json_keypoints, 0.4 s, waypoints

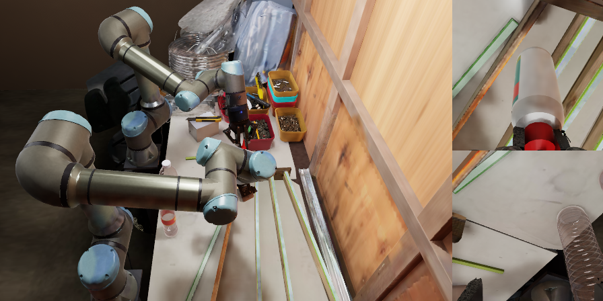R 362 -73 288, -36 52 -77, -86 -51 5, 82. L 463 89 269, 15 -45 -88, 95 31 0, 23. Camera 354 -769 1115, 4 71 -71, 100 -4 1
{"right": {"points": [405.8, -135.6, 380.8, 406.1, -46.9, 285.2, 318.7, -99.3, 290.8]}, "left": {"points": [445.6, 142.1, 374.5, 483.3, 95.3, 268.5, 442.8, 81.9, 268.6]}}

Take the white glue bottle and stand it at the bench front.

{"right": {"points": [496.2, -169.8, 333.7, 471.1, -68.7, 253.6, 394.9, -144.7, 253.8]}, "left": {"points": [335.2, 49.6, 369.2, 375.2, 9.1, 263.1, 358.7, -2.3, 263.1]}}
